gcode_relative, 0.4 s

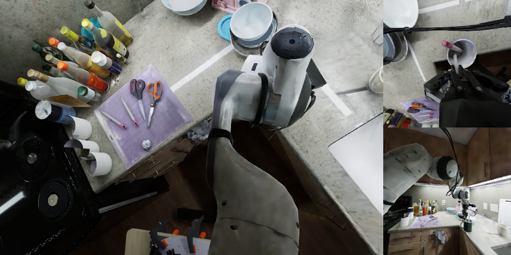R 650 -256 122, -2 4 -100, -92 -40 0, 18. Camera 450 -201 852, 14 26 -96, 3 -97 -26

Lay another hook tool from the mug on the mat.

G91 G1 X-5.1 Y9.8 Z19.0 A0.0 B0.0 C0.0 S0.4
